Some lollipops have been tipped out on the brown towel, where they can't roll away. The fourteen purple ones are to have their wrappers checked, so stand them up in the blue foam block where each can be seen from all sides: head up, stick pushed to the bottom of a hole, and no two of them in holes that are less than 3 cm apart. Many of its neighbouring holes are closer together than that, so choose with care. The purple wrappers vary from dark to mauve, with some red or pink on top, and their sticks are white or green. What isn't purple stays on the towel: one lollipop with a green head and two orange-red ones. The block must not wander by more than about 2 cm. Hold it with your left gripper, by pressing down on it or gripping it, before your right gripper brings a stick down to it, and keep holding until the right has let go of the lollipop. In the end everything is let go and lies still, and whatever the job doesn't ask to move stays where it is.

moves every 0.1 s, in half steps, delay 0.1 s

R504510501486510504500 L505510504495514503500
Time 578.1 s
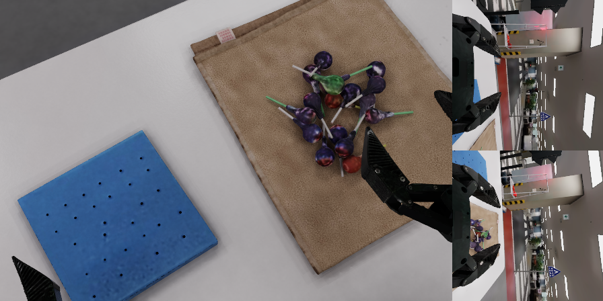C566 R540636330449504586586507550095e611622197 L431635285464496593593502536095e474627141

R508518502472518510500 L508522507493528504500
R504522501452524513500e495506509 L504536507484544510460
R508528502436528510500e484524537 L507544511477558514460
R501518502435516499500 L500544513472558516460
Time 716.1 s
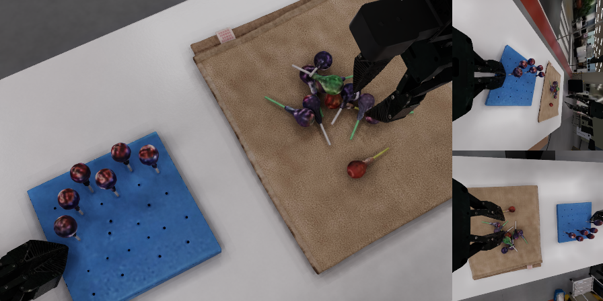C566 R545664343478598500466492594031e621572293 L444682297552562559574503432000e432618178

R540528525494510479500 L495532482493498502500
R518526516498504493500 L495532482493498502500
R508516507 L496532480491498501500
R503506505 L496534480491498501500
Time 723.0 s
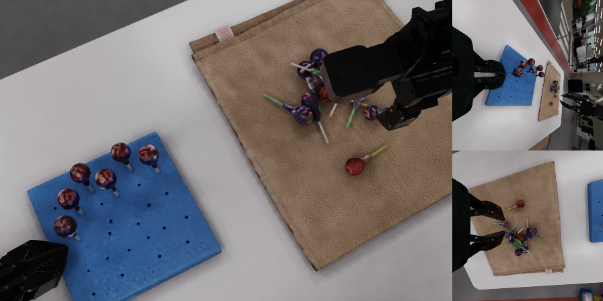C566 R548676345493597522471477593032e616578295 L444682297552562559574503432000e432618178

R496532507 L495532482491498501500
R500524506 L495532482491498501500
R500512506 L496534480491498501500
R500506506 L496534480491498503500
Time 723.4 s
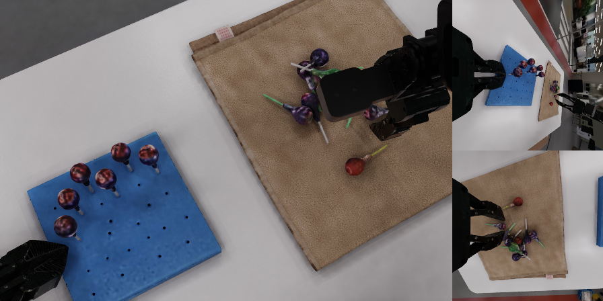C566 R548681346493597524471475592032e615581294 L444682297552562559574503432000e432618178

R498502506500502500468 L494534479491498503500
R501500504500502500468 L496534480491498501500
R501498502499500502478 L496534480493498502500
R501498502499500502478 L495532482493498502500
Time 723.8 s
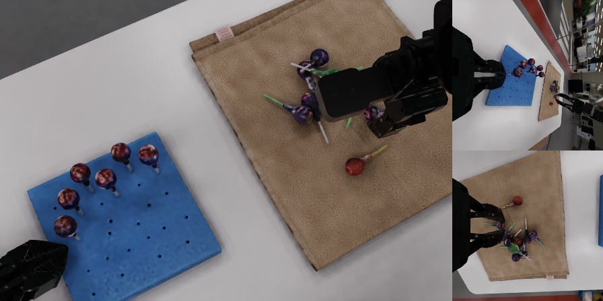C566 R548682346493597524471475592023e614581294 L444682297552562559574503432000e432618178

R501498502500502500478 L496534480491498501500
R498488501 L496534480491498501500
R494478500 L496534480491498501500
R490460497 L495532482491498501500
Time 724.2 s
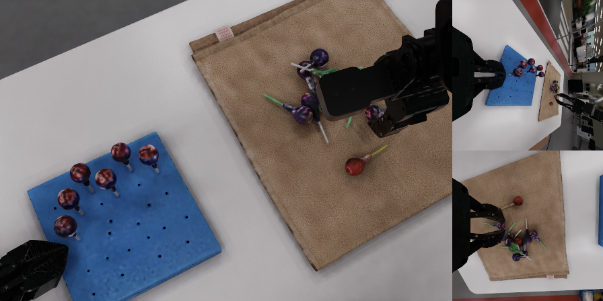C566 R547680346493597524471475592023e615580295 L444682297552562559574503432000e432618178

R490446497 L495532482491498501500
R486442498 L496532480491496501500
R486444498 L496534480491496501500
R490460499 L496534480491498501500
